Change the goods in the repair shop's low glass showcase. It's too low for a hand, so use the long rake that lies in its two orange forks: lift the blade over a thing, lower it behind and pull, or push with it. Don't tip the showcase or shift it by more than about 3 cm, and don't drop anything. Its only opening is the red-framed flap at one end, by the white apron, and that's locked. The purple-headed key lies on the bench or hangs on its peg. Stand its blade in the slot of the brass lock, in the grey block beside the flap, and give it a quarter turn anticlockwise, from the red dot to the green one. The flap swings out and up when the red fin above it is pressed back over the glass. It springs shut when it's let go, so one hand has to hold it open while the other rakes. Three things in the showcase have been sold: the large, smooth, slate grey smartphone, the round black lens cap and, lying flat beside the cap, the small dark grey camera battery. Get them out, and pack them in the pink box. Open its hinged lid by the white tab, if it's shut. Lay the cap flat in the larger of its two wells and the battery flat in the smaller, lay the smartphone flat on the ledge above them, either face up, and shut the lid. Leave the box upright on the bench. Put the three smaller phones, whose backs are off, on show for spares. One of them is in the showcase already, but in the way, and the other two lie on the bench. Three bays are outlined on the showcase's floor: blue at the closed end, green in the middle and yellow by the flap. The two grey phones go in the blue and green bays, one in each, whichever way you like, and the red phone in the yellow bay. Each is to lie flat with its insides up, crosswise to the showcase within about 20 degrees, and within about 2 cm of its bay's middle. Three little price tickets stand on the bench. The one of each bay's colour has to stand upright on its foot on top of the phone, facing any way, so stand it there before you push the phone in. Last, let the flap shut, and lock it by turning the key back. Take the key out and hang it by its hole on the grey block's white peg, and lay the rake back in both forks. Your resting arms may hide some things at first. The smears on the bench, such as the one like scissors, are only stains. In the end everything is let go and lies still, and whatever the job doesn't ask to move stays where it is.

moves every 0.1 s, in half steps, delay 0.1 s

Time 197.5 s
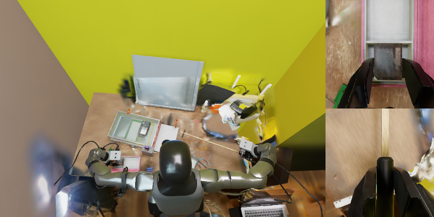C560 R597761334463591516541501591018e588704295 L428778328550586497498498400036e428717299

L484508492498496504490
L484508492498496504490
L482510493498496504490
L481508494499496506490
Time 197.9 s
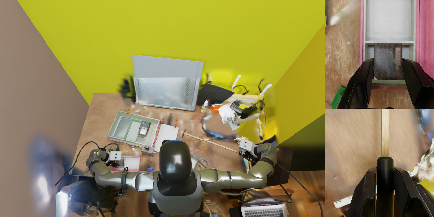C560 R597761334463591516541501591018e588704295 L428780328551586498498499400036e428719299

L482506496499496506490
L482504493498494507490
L484504495499494506490
L484506495499494506490
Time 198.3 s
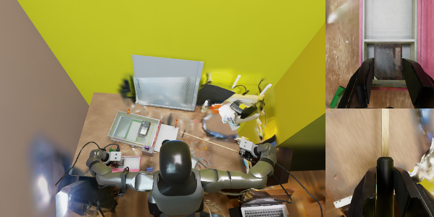C560 R597761334463591516541501591018e588704295 L428781328550586498498499400036e428720300

L482508493496496505490
L482508493496496505490
L482506493499496506490
L500500500500500500490
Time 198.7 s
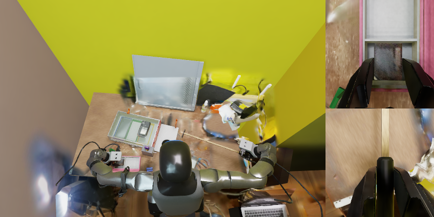C560 R597761334463591516541501591018e588704295 L428782328550586498497499400036e428721300

L500500500
L496498498
L491500494
L491500494
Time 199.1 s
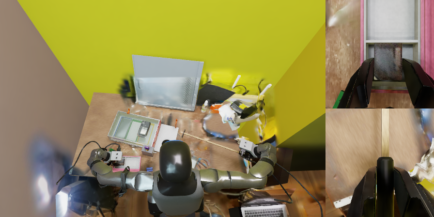C560 R597761334463591516541501591018e588704295 L429782329551586497495499400036e429722300

L489500496500496503514
L489500496500496503506
L488498494
L488498494
L486498495498496504500
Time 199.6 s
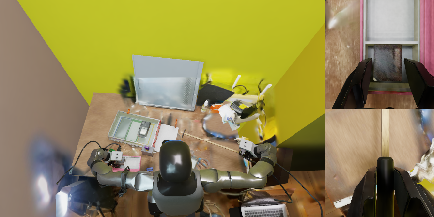C560 R597761334463591516541501591018e588704295 L430782329551586497495500400042e429722300

L485498496498494504500
L485478496498494504500
L484460495498494504500
L488446497500494503500
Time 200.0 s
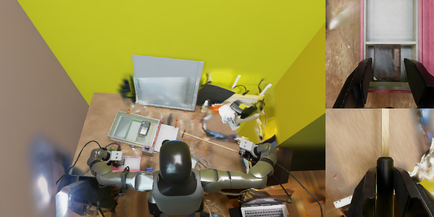C560 R597761334463591516541501591018e588704295 L429780328551586496495499400041e428720300

L493446500501494502500
L494464499501494502500
L492484499500494503500
L490496500498494501500
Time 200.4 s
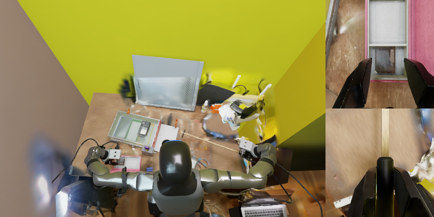C560 R597761334463591516541501591018e588704295 L429772328551586496494499400041e427713298

L486496501500494503500
L486496501501494504500
L484496499501494504500
L484498499501494504500
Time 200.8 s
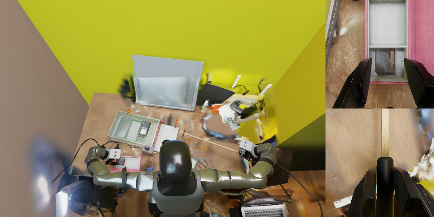C560 R597761334463591516541501591018e588704295 L430772328552585496494499400041e427713298

L484498499499494506500
L485498496499494506500
L486498498498494504500
L483498498499494506500
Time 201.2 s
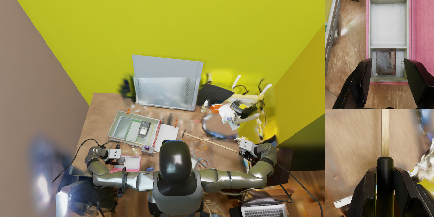C560 R597761334463591516541501591018e588704295 L430772328552585497495499400041e427713298

L483498498501494504500
L483498498501494504500
L483498498501496504500
L484498499499494506500
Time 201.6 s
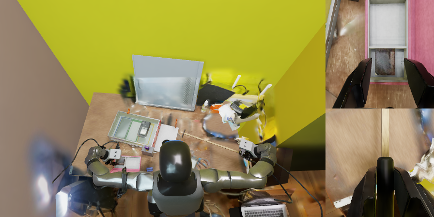C560 R597761334463591516541501591018e588704295 L430772328552585496495499400041e427713298

L484498499499494506500
L486498498498494504500
L483498498501496504500
L483498498501494504500
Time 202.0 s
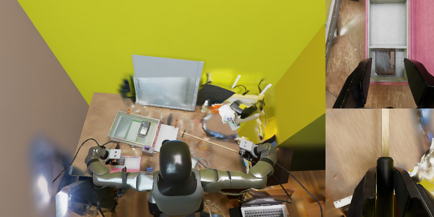C560 R597761334463591516541501591018e588704295 L430772328552586496495499400041e427713298

L484498499501494504500
L484498499499494506500
L484496499499494506500
L484496499501496504500
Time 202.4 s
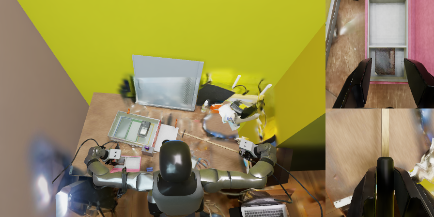C560 R597761334463591516541501591018e588704295 L430772328552586497495499400041e427713298

L484498499501496504500
L484498499501496504500
L486498498498494504500
L484498499498494504500
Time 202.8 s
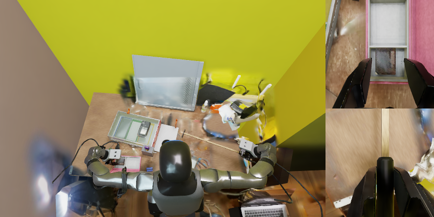C560 R597761334463591516541501591018e588704295 L430772328552586497495499400041e427713298

L484498499501494504500
L486498501501494504500
L484496499501494504500
L486496498501496504500
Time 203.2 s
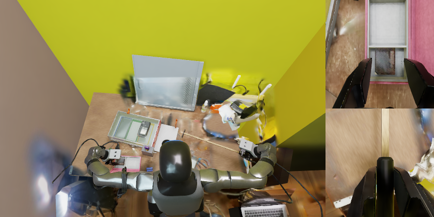C560 R597761334463591516541501591018e588704295 L430773328552586496495499400041e427713298

L484496499501494504500
L518472514500498507500
L550448527499500508500
L579438535497504510500
L590444537498506507500
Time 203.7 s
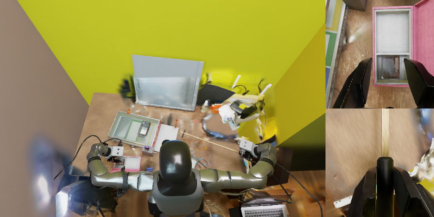C560 R597761334463592516541501591018e588704295 L436766332550587496493500400041e427706297

L564462529499502508500
L537480520499500508500
L519490516498498507500
L518490517
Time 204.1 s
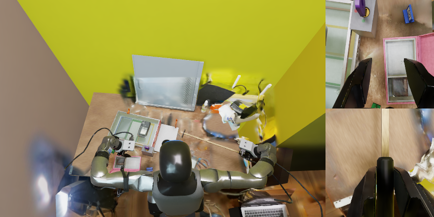C560 R597761334463592516541501591018e588704295 L448760336547588493489499401041e428702297

L518490517501498504500
L518490517502498506500
L519490518502498506500
L511492514501496504500
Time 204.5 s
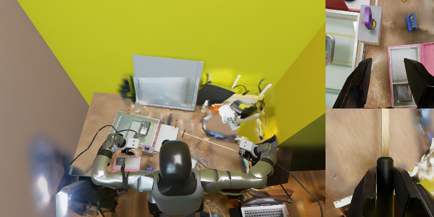C560 R597761334463592516541501591018e588704295 L453758338546588493487499401041e428704298

L511496514501496504507
L515498516501498504507
L519498518502500506505
L519498518502498506500
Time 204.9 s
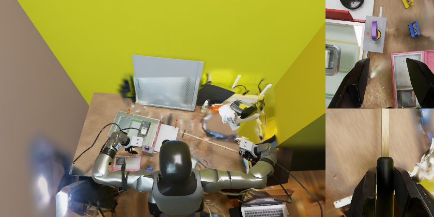C560 R597761334463592516541501591018e588704295 L458758340546588492485498401048e428707300

L519498518502498506500
L519498518
L517498520
L509500516501496504500
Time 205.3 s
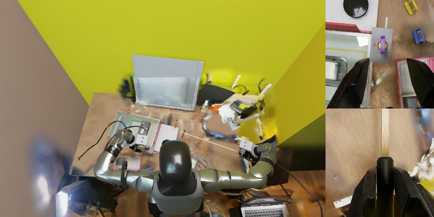C560 R597761334463592516541501591018e588704295 L463758343544589491483499401048e428710304

L511500514501496504508
L514502515499498506508
L520500517
L519502518
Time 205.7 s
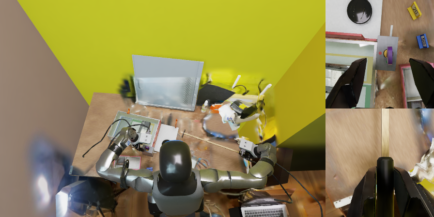C560 R597761334463592516541501591018e588704295 L468757345543590491482498402056e429713308

L518502517501496504500
L519502518
L519502518501498504500
L512502516
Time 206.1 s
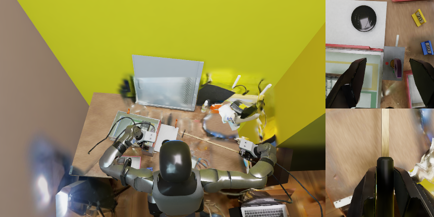C560 R597761334463592516541501591018e588704295 L473758347542590490480498402056e432715313

L510502517501496504508
L514502519501496504508
L520502520501496504505
L520502520
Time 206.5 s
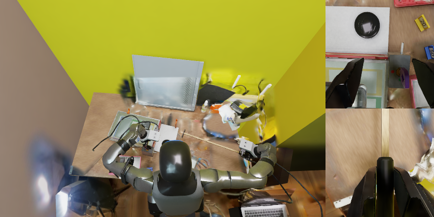C560 R597761334463592516541501591018e588704295 L478758348540591489478498403063e434717317

L518502521500496503500
L520502523
L521502522500496503500e519492526
L512502519e513488518
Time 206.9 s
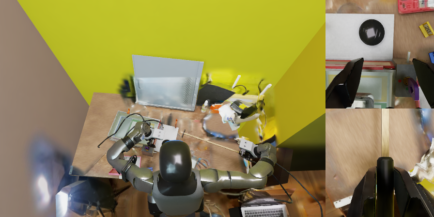C560 R597761334463592516541501591018e588704295 L483758351539591488476497403064e438718322

L512510516501496502508
L515520514498496501508
L520518517
L516518521502496503500
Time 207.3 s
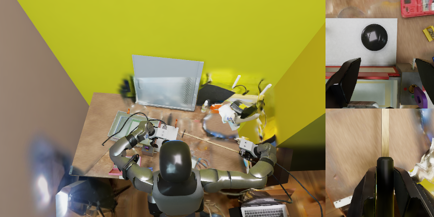C560 R597761334463592516541501591018e588704295 L486760352538592486475496403071e441718325

L515518524
L515518524
L514516522503496500500
L507510520
